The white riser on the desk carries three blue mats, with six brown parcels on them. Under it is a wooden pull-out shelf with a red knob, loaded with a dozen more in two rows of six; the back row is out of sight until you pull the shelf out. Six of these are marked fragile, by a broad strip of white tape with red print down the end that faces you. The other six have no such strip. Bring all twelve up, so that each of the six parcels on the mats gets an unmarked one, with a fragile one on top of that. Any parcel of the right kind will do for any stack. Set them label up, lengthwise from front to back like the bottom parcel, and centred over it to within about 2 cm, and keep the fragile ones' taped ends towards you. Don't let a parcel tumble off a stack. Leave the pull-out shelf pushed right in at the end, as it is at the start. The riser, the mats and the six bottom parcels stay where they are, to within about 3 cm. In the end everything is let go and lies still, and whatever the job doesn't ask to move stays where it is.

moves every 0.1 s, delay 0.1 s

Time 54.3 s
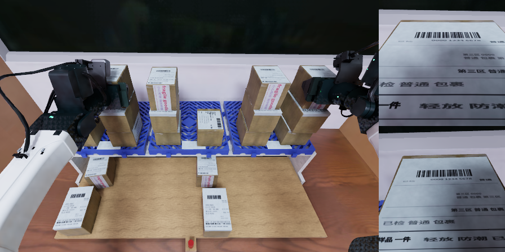C544 R603575370500532595600501500075 L446576371502524597600500498075

R495495492 L501498492
R497496495 L501498495
R497496497 L501497497
R498496498 L501497498
R499496499 L501498499
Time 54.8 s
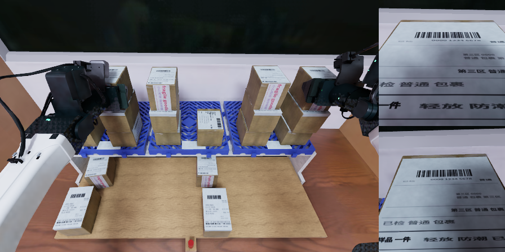C544 R602574368500533594600501500075 L446576369502525597600500498075

R499496499 L501498499
R499496499 L501498499
R499496499 L501498500
R499496499 L501498500
R500496500 L501498500
R500496500 L501498500
R500497500 L501498500
R500497500 L500498500
R500497500 L500498500
R500497500 L500498500
R500497500
R500497500
R500497500
R500497500501500499522 L500498500501500500522
R500497500501500500522 L500498500501500500522
R500497500501500500518 L500498500500500500518
R501504501 L500503502
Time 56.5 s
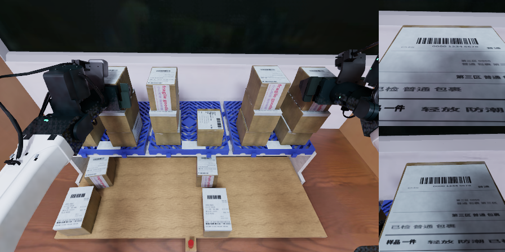C544 R601572367500531595600500500095 L446574368502523597600500498096

R504510493 L500506494
R506511481 L499506484
R505511464497500501500 L499506468
R506509452 L500504458
R499515446 L497508453
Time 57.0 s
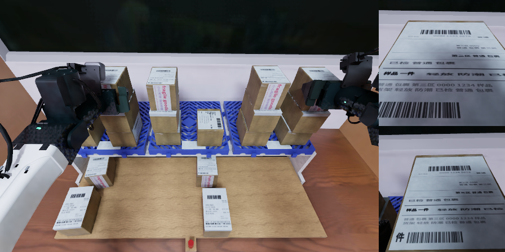C544 R600571359500531595600500500096 L446574361502523597600500498096

R490524444499500500500 L495514452
R476539446 L487531451497500500500
R468550448498499501500 L480544450496501500500
R461558453498500502500 L476552451497502501500
R457562456497501502500 L477552453497504501500
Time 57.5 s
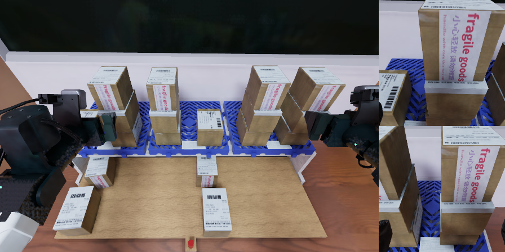C544 R590577334499525597600498502096 L441580338500521598600499500096

R458563458497503503500 L479554454497505501500
R461563459497505503500 L480555455497506501500
R463563461497507503500 L482556456498507501500
R465564462497508503500 L483556457498508500500
R468564464496510502500 L485556457498509500500
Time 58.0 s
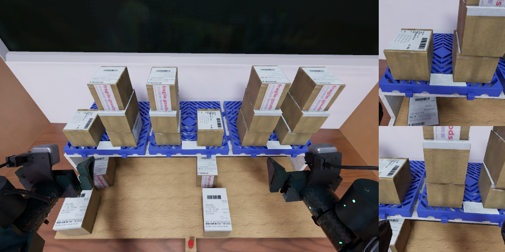C544 R562598311489520597599498511096 L426602314497521598600499504096

R472563464497513501500 L488555457498509500500
R476561466497515500500 L490555456499510500500
R480560467498518499500 L492554456500510500500
R483558468500520499500 L495552459501509500500
R482556468501520499500 L499546462504508502500
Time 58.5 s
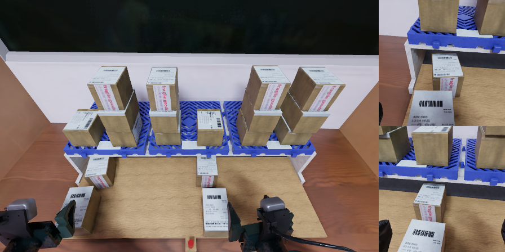C544 R540616295482521596598500518096 L415621296493524597600498508096

R487551473502520499500 L501539469505507504500
R491542478505518502500 L500534474506504507500
R492532488505516508500 L500529487504503510500
R486524495504512513500 L500527497501502510500
R490519507500509513500 L502524508497502505500
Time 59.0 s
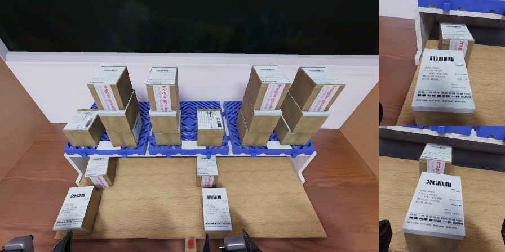C544 R529638284496527596599489508096 L412637284492524597600499509096

R497519516496506509500 L503524515494501497500
R504516514496504501500 L504520511495499491500
R511520507496502490500 L503517504496497487500
R511518502497501489500 L502513499497497489500
R512516502498501490500 L503509499499499493500
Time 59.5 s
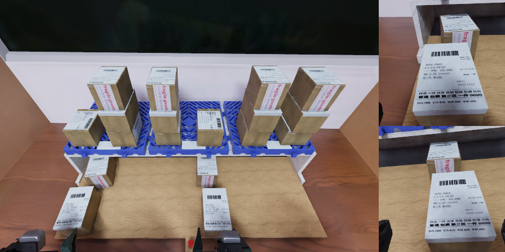C544 R524640287495528596600507503096 L411642288491528596600506507096

R512515502499502491500 L504507500499500494500
R512514503499502491500 L504507500500500494500
R509511502499502493500 L504507500500500495500
R506506501500501496500 L504506500500500496500
R504503500 L502503500
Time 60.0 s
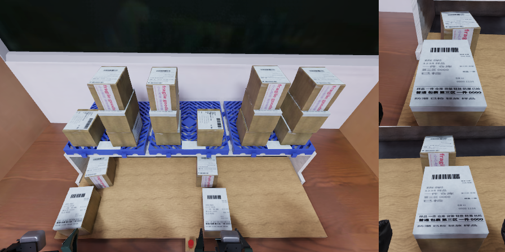C544 R526643287498530595600500502096 L412644288491529595600501509096

R502501500
hold
hold
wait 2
R500505508496501500500 L500506509496501500500
R501511515492501500500 L499512518492501500500
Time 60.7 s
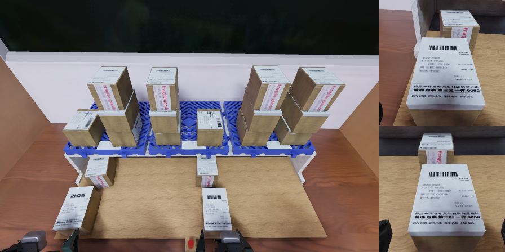C544 R527644288499530595600499501096 L412644288493529595600501508096

R499521521487500499500 L497521524488498497500
R497528523484497498500 L493527525485495495500
R495531523483495497500 L490530525483492495500
R493531521483493497500 L487529525483491496500
R491529518484492498500 L485527522484490497500
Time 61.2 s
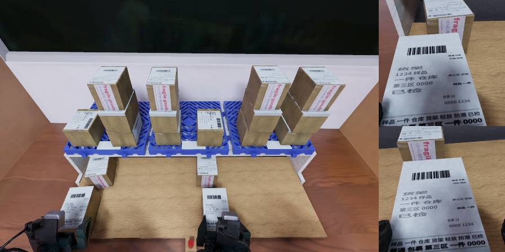C544 R529650300505541591600504493096 L414650302500540592600505499096

R491532516483491495500 L486531518483489495500
R491530506484490494500 L488529507485489494500
R491528497486489494500 L488526497487488494500
R494523492489491494500 L490525490488488494500
R495509496495495498500 L492525489489489494500
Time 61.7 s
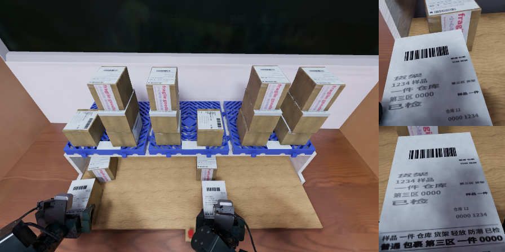C544 R528656305503552585600500497096 L413651309499544590600506498096

R496506497497496499500 L493524489489490493500
R496505497497497500500 L493524488489490493500
R498504498 L493524489490490493500
R499503498 L494524489490490493500
L494524488490490493500
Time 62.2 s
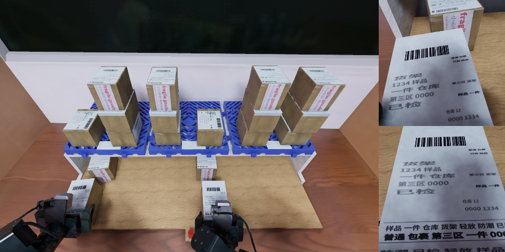C544 R527658304500555584600500501096 L412651309498545589600507499096

L494525488490490493500
L494525488490490493500
L494525488490490493500
L494525488490491493500
L500500500500500500500
hold
L500503498
L499507498497498498500
L498507497497498498500
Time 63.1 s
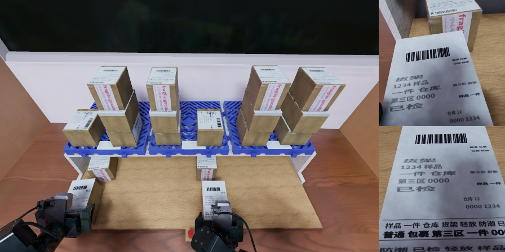C544 R527658304500555583600499501096 L412651310499544590600506498096

L498507497497498499500
L497507497497498499500
L497507497497497499500
R502494494503500500500 L499504491499497498500
R504489488506500500500 L501500485500497498500
R504479481511500501500 L502496478502496498500
R502470479515501503500 L502495473504495497500
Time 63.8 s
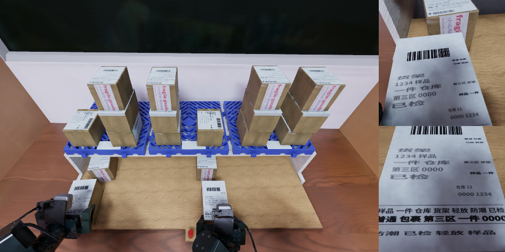C544 R529659301500555584600497502096 L413650308499544590600505499096

R502466477517503503500 L502493471506496498500
R502465476518504503500 L504486473509499499500
R500465477519505504500 L501477474513500502500
R499465479519505506500 L501475474514502504500
R498470489515506508500 L503477476513504505500
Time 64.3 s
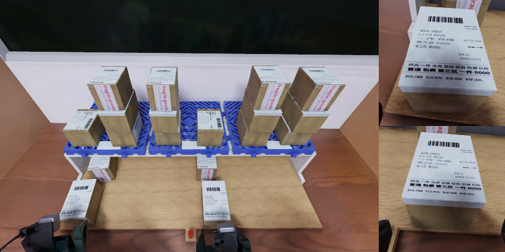C544 R529651288499539592599489506096 L411652292490543590599494514096

R496473498511505511500 L503477480513506507500
R494477502508504511500 L503477491511507510500
R493482501505502509500 L500475500510508514500
R492483501504501508500 L499476504508507513500
R491484500504501508500 L497478503507505511500
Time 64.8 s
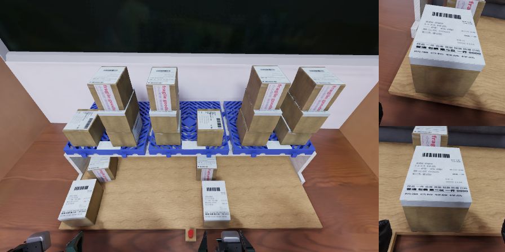C544 R530648287501533594600492501096 L413651286492538592599490513096

R493487500503501506500 L496479503506503510500
R496492500502501504500 L496480502505503509500
R499496501 L496483502504502507500
R500499500 L496488502503502505500
L498494501502501503500
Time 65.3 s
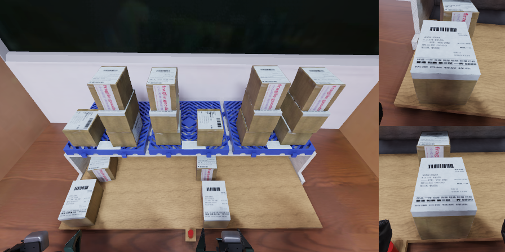C544 R528644288501529596600499500096 L413646287492532594600498509096

L498497500
hold
hold
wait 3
R499503507497499499500 L499506503495500499500
R498505513494499499500 L499511505491500499500
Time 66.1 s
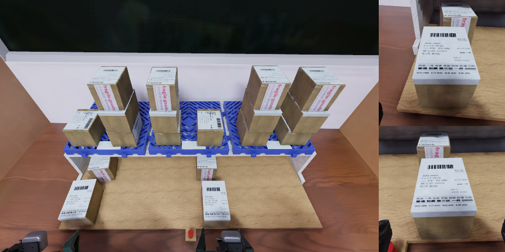C544 R527643288500529596600501500096 L412645287492531595600499509096

R499511520491498497500 L499519508485499499500
R500516523488497495500 L499525509481499498500
R499519520489495494500 L497526510481497498500
R498521516489494494500 L495525510482496498500
R498519508492495494500 L494520513487495498500
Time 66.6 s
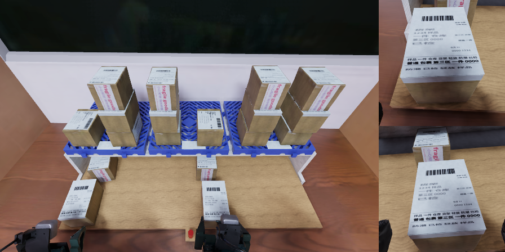C544 R527645296501536593600503498096 L413651291496546589600501504096

R499515503494496495500 L493515516491494498500
R499511501496497496500 L495511510494494497500
R500509501497498497500 L498509503495494496500
R501508501497498498500 L498506500497496497500
R501507502497498498500 L500504500498497498500
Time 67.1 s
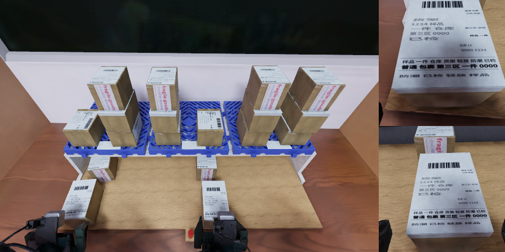C544 R526647297499540592600500501096 L411655296494554584600500507096

R501506501498499498500 L501504500498498499500
R502505500 L501503500
R502508505497500499500 L501502500
R502512511496500499500
R501517516493499499500 L500502507
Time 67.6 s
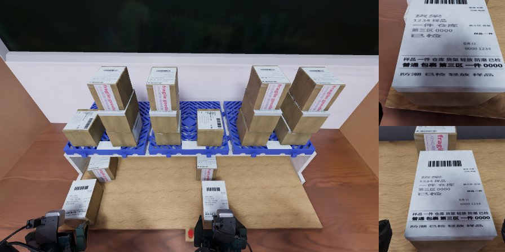C544 R527649299500543590600500501096 L411656296493555583600499509096

R500519518492498498500 L500504515
R498519519491498498500 L500508520
R495517519491497499500 L499512521497499496500
R493512520493497501500 L496511523497498496500
R492509519494497502500 L494508525498497497500
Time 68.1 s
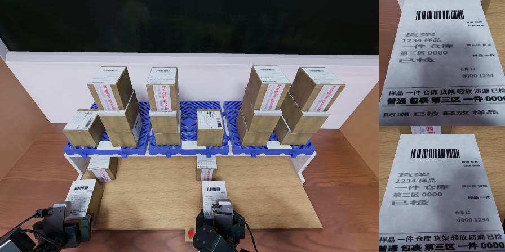C544 R529657307502552585600497500096 L411657305494554584600501506096

R492505512496497501500 L494507524498497498500
R492501506498498501500 L495508521498497498500
R493497503 L496506513498497498500
R495495504 L497505505498497498500
R495495503 L497503501
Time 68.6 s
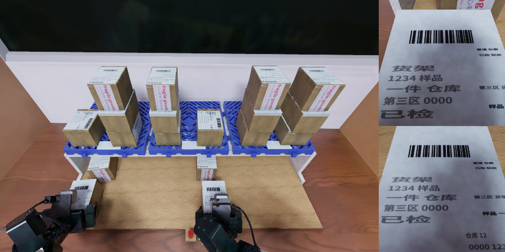C544 R528660309500556583600497502096 L410659312494555583600499508096

R496495503 L497502501
R497497502 L498502501
R499499501 L499501501
hold
hold
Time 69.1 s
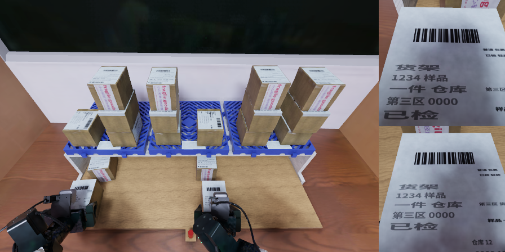C544 R527659310499555583600498502096 L410659312493556583600499509096

hold
hold
hold
R500500500500500500460 L500501500500501500460
R500500500500500500460 L500500500500501500460
R499500500500500500460 L500501500500500500460
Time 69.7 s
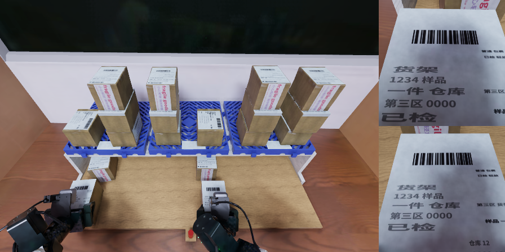C544 R527659310500555583600498502079 L410659313493556583600499509079

R499500500500500500460 L500501500500500500460
R500488499500500501460 L500490498500500500460
R500477498500500501460 L499479497500501501460
R500454495 L500461492500502501490
R499432495503501504490 L499446491502503503490
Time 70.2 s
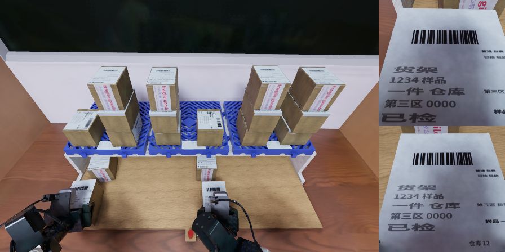C544 R528657309501560580600494503077 L411658311495560580600496509077

R494409501507502507490 L495423494506504505490
R490395507511503510490 L492403500510506508490
R490393511512503510490 L493391509513507509490
R494397513512503508490 L495390514513508509490
R496400518512504507490 L498395520513508507490
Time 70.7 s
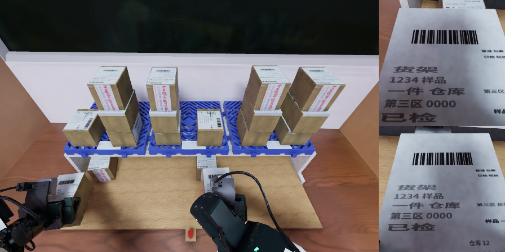C544 R527629308501562579600493503077 L410633307497565576599494509077

R497402523512503506490 L499399524513508506490
R499408532512503504490 L500406533512507504490
R502415538511503501490 L503411538510507503490
R501424547510502500490 L505418547509506502490
R500430553509501500490 L504424553509504501490
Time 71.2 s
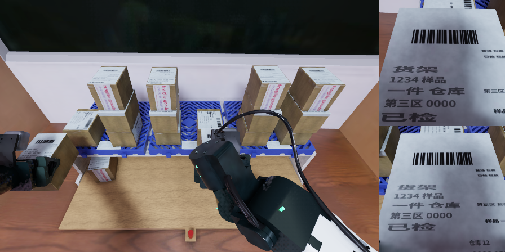C544 R524595320500554584600499500077 L407598319500558581600499502077

R501443562508500499490 L502437561508502501490
R500454567507499499490 L502448566506500500490
R500468567506498499490 L501463569504499500490
R499477565505498499490 L500473570504498500490
R499489554502497500490 L499487560503497500490
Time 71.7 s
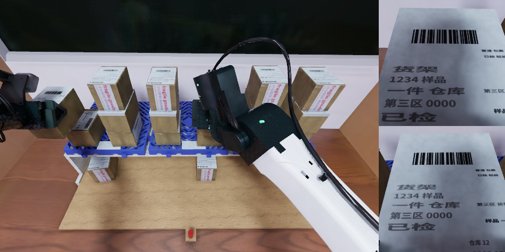C544 R523580352503550586600498498077 L408580352504555583600499496077

R499497544501498501490 L499497550502497501490
R500505527498498502490 L500506530502497501490
R500508516497498502490 L500511517502498501490
R501507506 L500511505503499501490
R502504502502500503490 L501516499
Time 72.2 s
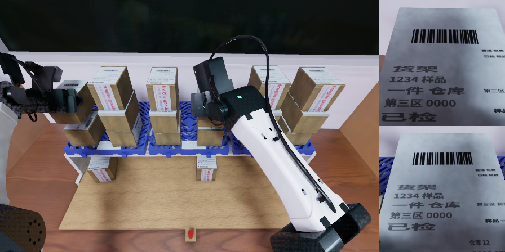C544 R522590365502558581600497500077 L407588367502558582600499498077

R504506498503501502490 L504514494
R507503493504501502490 L506503491504500501490
R508499491 L506501490
R507497492 L506500491
R507497493 L506500491
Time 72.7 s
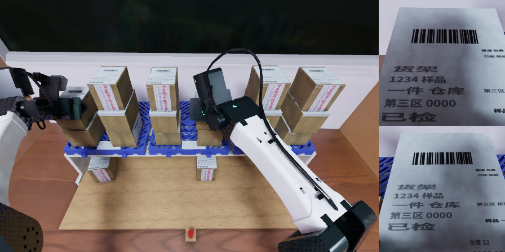C544 R521595367500556583600499501077 L406595369501556583600500499077

R507497493 L506500492
R507497493 L506500492
R507497493 L506499492
R506497495 L505500493
R504498497 L504500496
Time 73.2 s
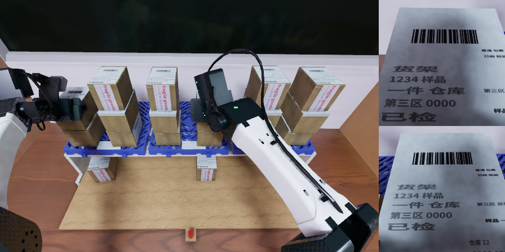C544 R522595366500556583600499501077 L407595367501556583600500499077

R504497498 L503500497
R503497499 L502500499
R503497499 L502499499
R502497500
R502497500
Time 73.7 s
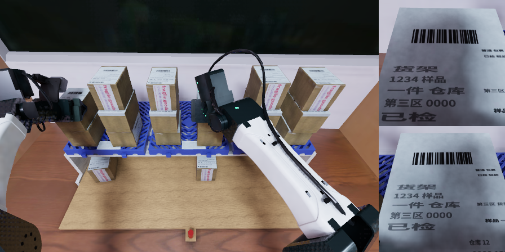C544 R522595365500556583600499501077 L407595367501556583600500499077

R502497500
R501497500
R501497500
R501498500
R501497500
R501498500
R501498500
R500498500
R500498500
R500498500
R500498500
hold
R500498500500500500520 L500499500501500500521
R500498500500500500520 L500499500500500500521
R500498500500500500517 L500499500500500500517
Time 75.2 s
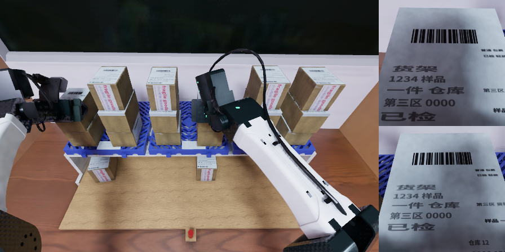C544 R523594365501555583600499499095 L408594366502556583600499499096

R497501501 L497500501
R493505493 L493500489
R491505484 L492500478
R492506470 L494500462
R493505459 L493498452
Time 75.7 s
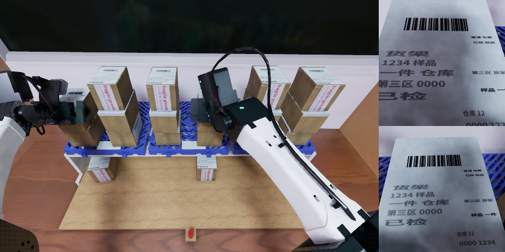C544 R524593362502555583600499499096 L409595362502557582600498499096

R493506454 L494503449503500503500
R492509455 L496509451504500503500
R493522459500500501500 L501533459506498503500
R493534464501501500500 L505552466508497502500
R494555468501501499500 L509573470508494500500
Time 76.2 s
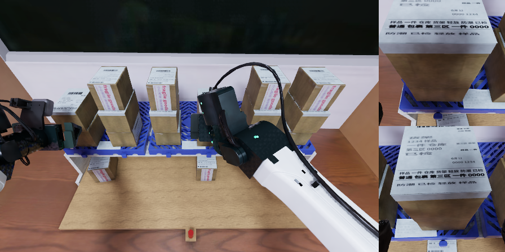C544 R524592344500552585600500499096 L411598342500548588600501500096

R494568472501500498500 L509583473508492498500
R495579475501500497500 L509584477507490497500
R495582477501499497500 L509583479506489497500
R496582478502499496500 L508576483505489497500
R497581479502499496500 L505572484504488497500
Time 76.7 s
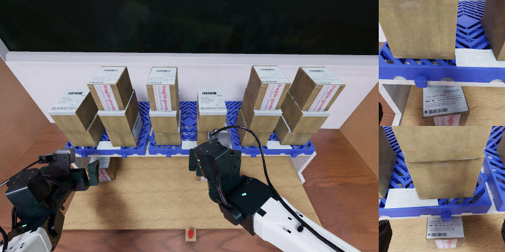C544 R523616335500544590600503499096 L418625332494528596600503505096

R498574487502499495500 L499571492500489496500
R498569496502499494500 L496571497497489496500
R498562504500499492500 L492560507495491497500
R499558506498498490500 L489551514494492497500
R499542503497497491500 L489532510495494498500
